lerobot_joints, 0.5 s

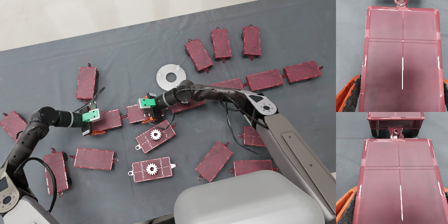R joints 16 175 -117 15 -35 -51, 500 114 32, 3 77 -63, 100 -3 0, 79. L joints -20 138 -116 -29 61 83, 504 298 34, -2 -57 -82, -100 2 1, 81. Camera 214 82 923, 28 -8 -96, -26 -97 0
{"right_j1.pos": 16.0, "right_j2.pos": 174.8, "right_j3.pos": -116.8, "right_j4.pos": 14.9, "right_j5.pos": -35.2, "right_j6.pos": -50.5, "right_grip.pos": 80, "left_j1.pos": -20.4, "left_j2.pos": 138.4, "left_j3.pos": -116.0, "left_j4.pos": -29.0, "left_j5.pos": 60.7, "left_j6.pos": 83.5, "left_grip.pos": 82}

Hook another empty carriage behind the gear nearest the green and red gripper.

{"right_j1.pos": 18.8, "right_j2.pos": 172.9, "right_j3.pos": -110.9, "right_j4.pos": 10.9, "right_j5.pos": -36.0, "right_j6.pos": -42.9, "right_grip.pos": 93, "left_j1.pos": -23.3, "left_j2.pos": 135.5, "left_j3.pos": -109.2, "left_j4.pos": -27.6, "left_j5.pos": 61.1, "left_j6.pos": 78.2, "left_grip.pos": 100}
